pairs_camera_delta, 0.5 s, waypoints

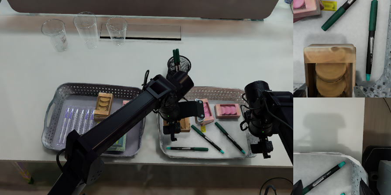R 349 130 802, 27 48 83, 0 87 -50, 61. L 97 85 845, 28 45 85, 1 88 -47, 51. Camera 870, 1 -49 -87

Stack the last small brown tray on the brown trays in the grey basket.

R: position x=+0 y=+0 z=+0 rotation rx=+0.0 ry=+0.1 rz=+0.0 grip=+1 | L: position x=+2 y=-3 z=-7 rotation rx=+0.3 ry=+1.1 rz=+0.2 grip=-6
